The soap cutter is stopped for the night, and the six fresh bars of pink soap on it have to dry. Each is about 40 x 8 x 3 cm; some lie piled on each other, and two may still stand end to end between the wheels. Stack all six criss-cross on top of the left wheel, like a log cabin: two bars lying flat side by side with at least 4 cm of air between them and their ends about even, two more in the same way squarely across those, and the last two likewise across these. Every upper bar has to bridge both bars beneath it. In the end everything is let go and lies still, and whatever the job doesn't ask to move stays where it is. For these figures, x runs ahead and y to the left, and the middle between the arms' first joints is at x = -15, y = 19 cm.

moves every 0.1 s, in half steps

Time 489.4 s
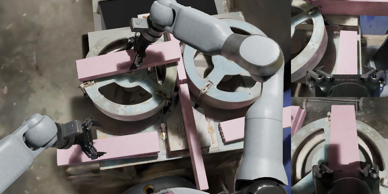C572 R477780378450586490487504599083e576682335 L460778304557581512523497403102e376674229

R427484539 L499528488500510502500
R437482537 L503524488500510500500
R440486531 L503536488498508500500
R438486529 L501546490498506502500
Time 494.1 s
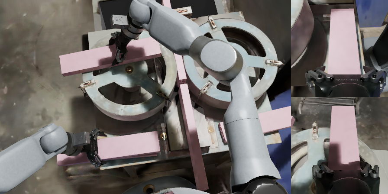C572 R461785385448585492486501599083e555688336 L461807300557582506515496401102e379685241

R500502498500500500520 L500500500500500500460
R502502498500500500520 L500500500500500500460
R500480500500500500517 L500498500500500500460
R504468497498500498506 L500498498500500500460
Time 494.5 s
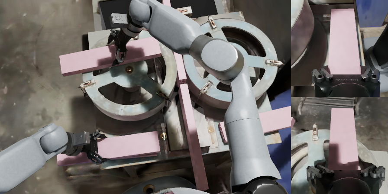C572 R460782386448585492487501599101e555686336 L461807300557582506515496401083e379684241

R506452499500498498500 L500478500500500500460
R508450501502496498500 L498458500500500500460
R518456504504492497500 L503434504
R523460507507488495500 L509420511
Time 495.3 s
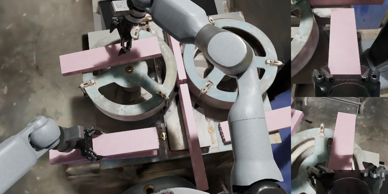C572 R468767389454588492471494596101e557675335 L459787300556583505516495401083e377677232

R549512514514474488500 L513426526
R556514517516472486500 L518430536
R558512519518470486500 L518440547504498497490
R559512515518470486500 L517460555
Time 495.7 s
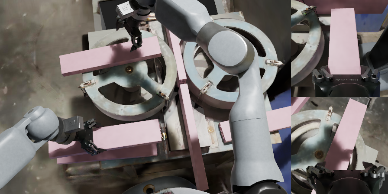C572 R479768393463593494451486586101e557672335 L461777306557582505516495402083e377675234

R559514515516470486500 L518472563
R557514515516468486500 L521482571502498498490
R556514517518468486500 L523488571502496498490
R556514517518468486500 L523490573
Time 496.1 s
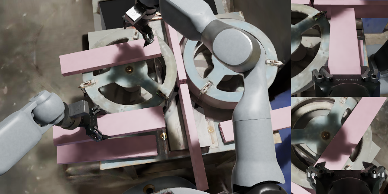C572 R490770397472596499431481570101e560668334 L465775318556582506518495402083e381674245

R557514513516468486500 L521488573502496498490
R557514513516468484500 L523488573
R557514515518468484500 L523488573502496496490
R555514513518468486500e533484496 L523486573502496496490
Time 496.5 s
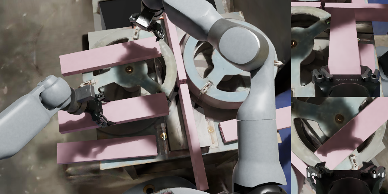C572 R502771402481598507415480549101e564664334 L468776331556582507520495402083e386675256

R557514511516468486500e537486496 L523486573502496496490
R555514511516470488500 L522484567
R553514511516470488500 L519484559504496499490
R557516509516470486500 L518484551
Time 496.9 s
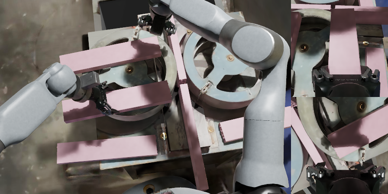C572 R513772407487598517405483527101e571660332 L471776341556583509522495403083e391676264

R557516509516468486500 L519484545
R555514509514470488500 L514484530
R555514509514472488500 L510484517
R536514502507484491500 L509484509
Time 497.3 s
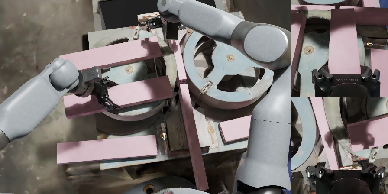C572 R523773412491596526401489505101e577657331 L472776345555583509523496403083e393676267

R531518498505486493500 L509484507
R530520504507484493500 L509482507
R532520500505488495500 L507486507
R524520499502490496500 L503492504
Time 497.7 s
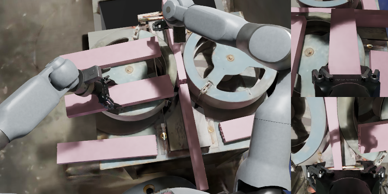C572 R528775414492595530400493495101e579656330 L473775346557582509522496403083e393676267

R520518500502492496500 L501494504
R520520498503492494500 L500496502
R516518498502494496500
R513520496
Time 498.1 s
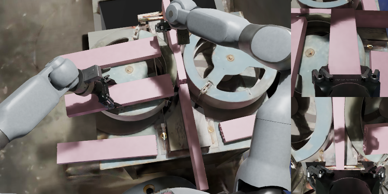C572 R530777415492595532401495491101e581657330 L473774346557582510522496403083e393676267

R513522496500498498500
R513524496500496498500
R511522495 Le504488502
R509518495e494498501 Le504488502
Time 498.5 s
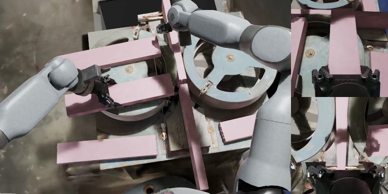C572 R531779415492594532401495489101e581657330 L473774346557581510523496403083e393675267

R507512495e492496501
R506508497 L498506498
R504506497 L500504498
R502508496
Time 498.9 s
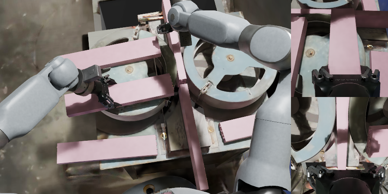C572 R532779415492594532401496489101e580657330 L473774346557582510522496403083e393674267

R502508496
R502506496
hold
hold
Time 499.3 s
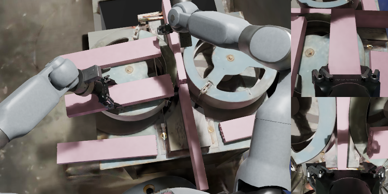C572 R532780414493594532401496489101e580657330 L473774346557582510522496403083e393674267

hold
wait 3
R500506500500500498460 L500502500
R502512500500500498460 L500504500
R502512500500500500460 L500506500
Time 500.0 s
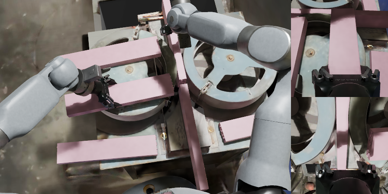C572 R532782414493595532401496489067e580658331 L473774346557582510522496403083e394674267

R504510502500500500475 L500508498
R503512504502500500487 L500510498
R504512502502500500495 L500510498
R504512500 L500508498
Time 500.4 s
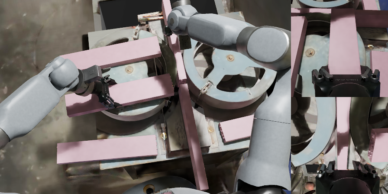C572 R532784415492594533401496488048e580659331 L473775346557582510522496403083e394675267

R504514500 L500508498498500498490
R504512500 L500508498
R504512502 L500510498
R502512502 L502508496
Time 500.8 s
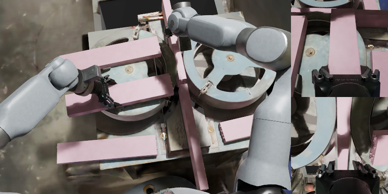C572 R532786414492594532401496489048e579660332 L473776347558581510523496403083e394675268

R502510502 L502508496
R502510502 L502508496
R501512504 L500510496
R502512502 L500510496
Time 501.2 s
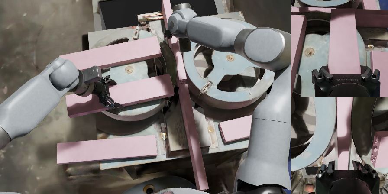C572 R532789414492594532401496489048e579662332 L473777346558581510522496403083e394676268

R502512500 L500510498
R502512502 L500510498
R502510502 L500508498
R502510502 L500510498
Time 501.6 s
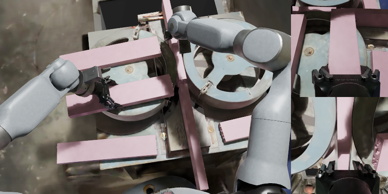C572 R533791414492594532401496489048e579663332 L473778347558581510523496403083e394676268

R501512504 L500510498
R502512502 L500510498
R504512502 L500508498
R502512502 L500510498
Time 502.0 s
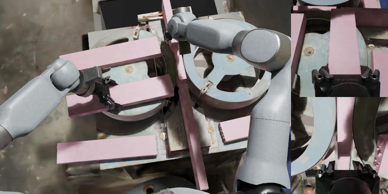C572 R533793415492594532401496489048e578664333 L473779347558581510523496403083e394677268

R502510502 L500510496
R502510502 L499510496
R502512502 L500510498
R502512502 L500508498
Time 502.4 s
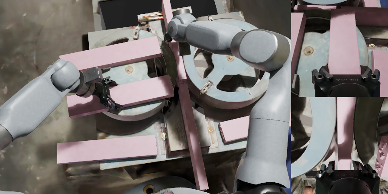C572 R533796415492594532401496489048e578666333 L473780347558581510523496403083e394678269

R502506500 L500512498
L500516496
L500516496
L500516496
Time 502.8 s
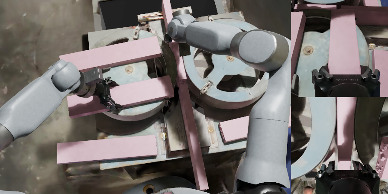C572 R533796415492594532401496489048e577666333 L474781347558581510522496403083e395678269

R500500500 L500500500
L500500500
hold
hold
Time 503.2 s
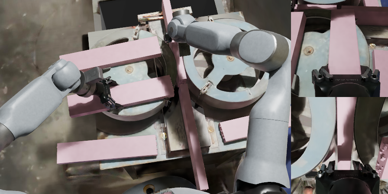C572 R533796415492594532401496489048e577666333 L474781347558581510522496403083e395678269

hold
hold
R500500500500500500460 L500502498500500500519
R500500500500500500460 L500502498500500500519
R500500500500500500462 L500502498500500500517
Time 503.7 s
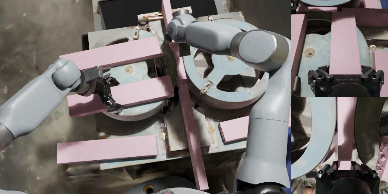C572 R533796415493594533401496489031e577666333 L475780348558581510522496403098e395678269

R500500500500500500470 L495512493500500500507
R500500500500500500470 L495512493
R500500500500500500470 L495508493
L498504498
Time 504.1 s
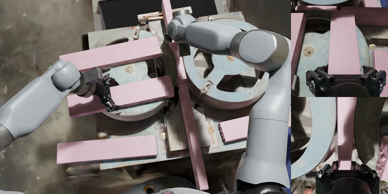C572 R533796415493594533401496489031e578666333 L474781347558581510522496403101e394678269

R498488500 L498494500
R498474500 L498486500
R498456504 L498476502
R497440512 L500470502
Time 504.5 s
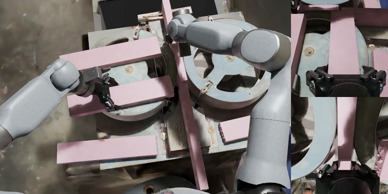C572 R533794412493595530401497488031e578664333 L474778347558581510522496403101e394677268

R495428522 L502468502
R493426521 L502470502
R492426517 L500470502
R490424517 L500468502
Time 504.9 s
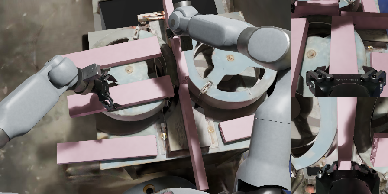C572 R534784413494595530401497488031e580658331 L473773347558581510522496403101e394675267

R490420519 L500472502
R490424519 L502480502
R490432517 L500486500
R492446515 L500488500
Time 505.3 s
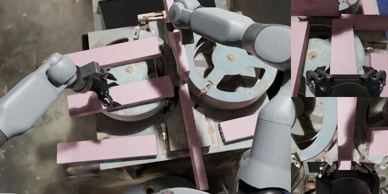C572 R533774413494595531401497488031e581653329 L473770347558581510522496403101e393673267

R492454515 L502492502
R494456515e493474491 L502496502
R492458515e491474491 L502496500
R494460515 L502496500
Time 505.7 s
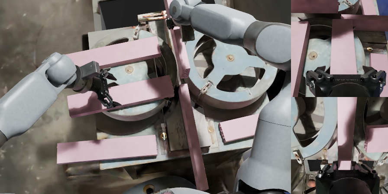C572 R533769414493595531401497488031e581650327 L473770347558581510522496403101e393673267

R494464513 L502496502
R494466513
R494464515
R494468515
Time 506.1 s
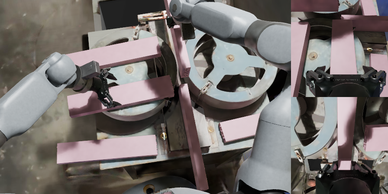C572 R533767413493595530401497488031e581648327 L473769347558581510522496403101e393673267

R494472515 Le504490502
R494476515 Le504490502
R494478513
R494478513
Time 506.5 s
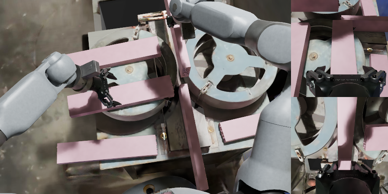C572 R533766414493595531401497488031e581648327 L474769348558581510522496403101e394672267

R494478513
R495482511
R497488508
R500494504
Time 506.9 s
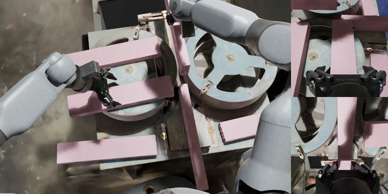C572 R532764415493594532401496488031e581647326 L473769348558581510522496403101e394672267

hold
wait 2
R493498495499500508490 L496500485
R486496486496500518490 L490500470500502500500
R481496475495500526490 L485502458
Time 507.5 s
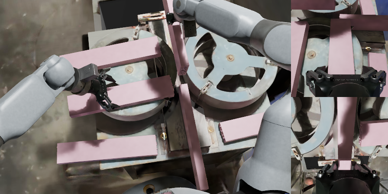C572 R530763414485594531401488489031e585648325 L472769344558581510522496403101e392671264

R479496471495500528490 L486502452498504498500
R474496467494498532490 L485500444499506496500
R468494462494498535490 L480500437500506496500
R467494460491500539490 L480500431
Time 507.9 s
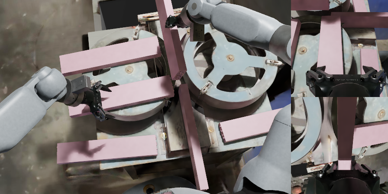C572 R524762408465589528406466490031e597649322 L468769334560579509519496402101e386671255

R465496459491500539490 L483502429500506498500
R464498461493498539490e548520484 L483502429498508498500
R465502457491498537490e544522485 L481500429499506496500e471516438
R469504454491498537490 L480500431500504496500e470520432
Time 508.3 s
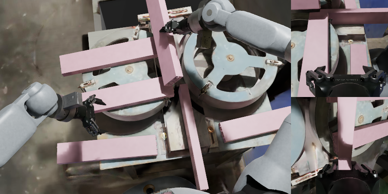C572 R517762401443578524418443491031e607654319 L463769321562578507516496401101e381672243

R467504458491500539490 L485500430500506496500
R461504455491500541490 L488504432499506496500
R459502455491498541490 L484506437498506498500
R461500455491498541490 L486516448
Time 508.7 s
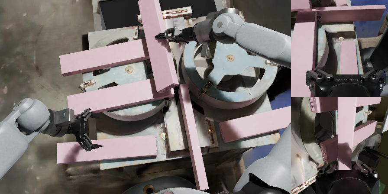C572 R511762395424562521436423494031e615662317 L459771309563577505512496401101e377675232

R463500455491498539490 L489524456500504498500
R461498455491498541490 L494538465e493524473
R459496455491498541490 L496548471
R463498455491500539490 L502554482
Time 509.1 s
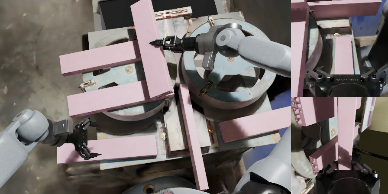C572 R504762388411541518458409498031e619671317 L458778303564577504511496401101e376678228

R465500457491500539490 L503562490
R470506462492498533490 L501570492
R474510467493498527490 L501570494
R481510477496498520490 L499568494
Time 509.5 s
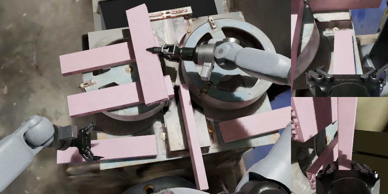C572 R499765382405525517475403501031e618678318 L459792302564577504511496401101e376682232

R484506482496498514490 L499560494e502532514
R488502486497500510490 L499542496e501528508
R487492490497500510490 L502532500
R487486490497498510490 L502528502
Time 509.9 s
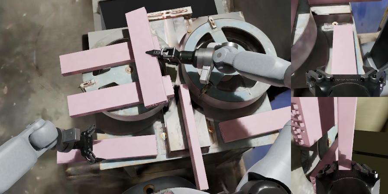C572 R499768381404523517477403502031e617680319 L459800302564577504511496401101e377687235

R487484490499498508490 L500528498
R489484491499498506490e493492505 L498522498
R489486491497498506490e493492505 L499518496
R489486489497498508490 L498518498
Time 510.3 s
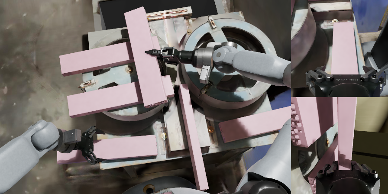C572 R498767381404522516478402502031e616680320 L459804302564577504511496401101e377688237

R493490493 L500518496
R497496496 L500518496
L500516496
L500510498
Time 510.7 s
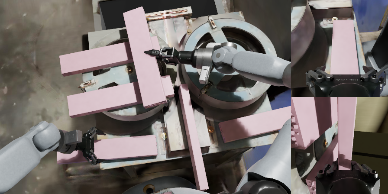C572 R497766381403520516480402502031e616680320 L459807302564577504511496401101e378689238

L498506498
hold
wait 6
R500504500 L500506500
R502510500 L500512498
